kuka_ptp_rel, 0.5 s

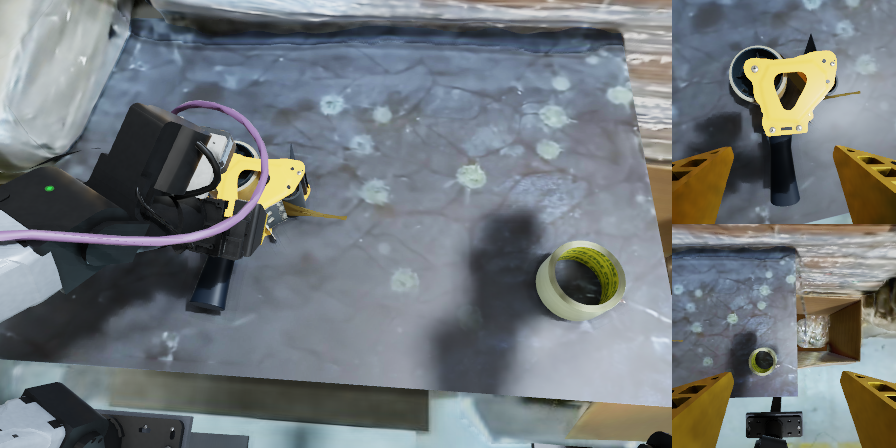R joints -12 77 98 -83 -5 -10, 274 -353 321, 48 -1 -88, -1 -100 1, 93. L joints -29 72 47 -38 -7 -15, 268 187 119, 46 -11 -88, -20 -98 1, 88. Camera 27 -7 663, 40 8 -92, 7 -100 -5

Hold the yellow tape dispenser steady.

L: PTP_REL {A1 -1.19, A2 0.91, A3 -1.03, A4 1.93, A5 -0.62, A6 -1.10}
L: GRIP(87.5)
